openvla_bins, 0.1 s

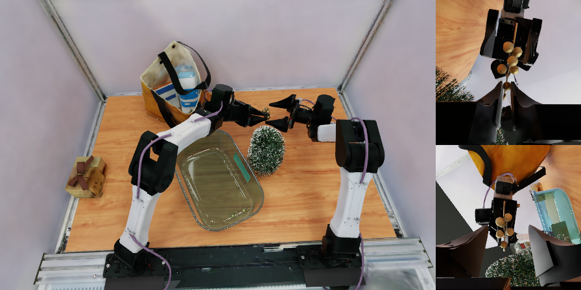R 200 -118 933, -95 -24 22, -8 83 55, 67. L 166 -102 890, 88 -6 47, 14 -91 -38, 12. Camera 872, -2 -55 -83

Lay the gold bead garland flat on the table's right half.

126 127 128 128 127 128 190 128 128 128 128 128 128 0
